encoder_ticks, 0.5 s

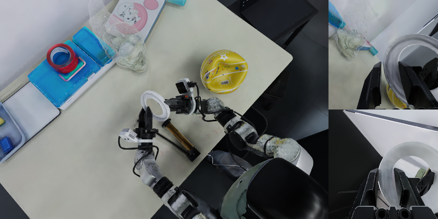R joints -46 -5 -23 42 56 49 66, 370 -41 231, 47 64 61, 55 33 -77, 24. L joints -43 4 10 39 -42 25 -43, 415 5 166, 67 -72 17, -54 -33 77, 24. Camera 189 139 977, 21 -21 -95, -72 -70 -1
1526,1987,1786,2527,2681,2609,2797,24,1553,2098,2162,2491,1572,2334,1559,24

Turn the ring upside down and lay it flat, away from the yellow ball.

1522,1988,1795,2534,2679,2610,2802,48,1552,2096,2161,2492,1572,2336,1558,0
